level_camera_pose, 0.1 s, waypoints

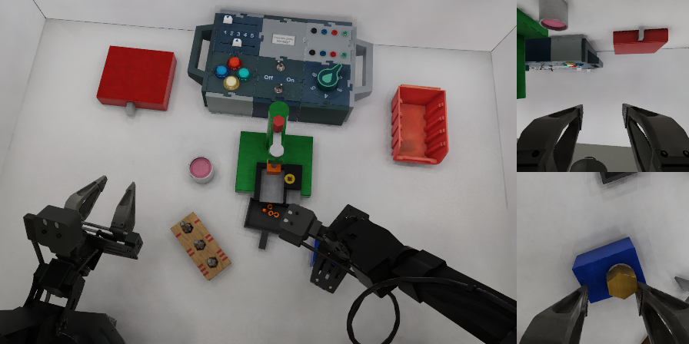R 152 727 56, 1 100 -2, 49 1 87, 41. L -225 590 154, 23 31 92, -97 0 24, 45. Camera 774, 1 96 29, 100 -1 0
R538682264501600498549501587041 L444647289523531592403500524045

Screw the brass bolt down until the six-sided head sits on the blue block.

R537681266500600500517500599042 L444647289523531592403500524046
